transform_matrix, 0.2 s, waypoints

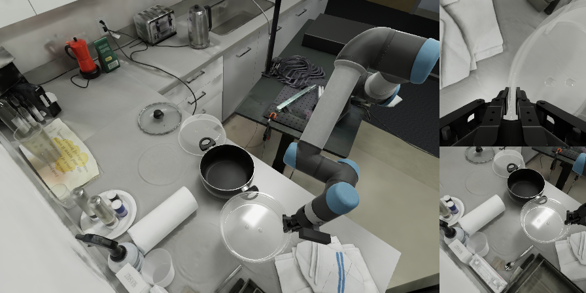R 689 232 161, 19 -24 -95, 59 -74 30, 9. Camera 1086 293 1048, -43 -44 -79, -72 69 0
matrix: 0.782 0.595 0.188 0.689 0.624 -0.745 -0.238 0.232 -0.001 0.303 -0.953 0.161; gripper: 0.009

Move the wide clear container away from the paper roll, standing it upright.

matrix: 0.936 0.335 0.109 0.671 0.352 -0.889 -0.291 0.290 -0.001 0.311 -0.950 0.105; gripper: 0.000
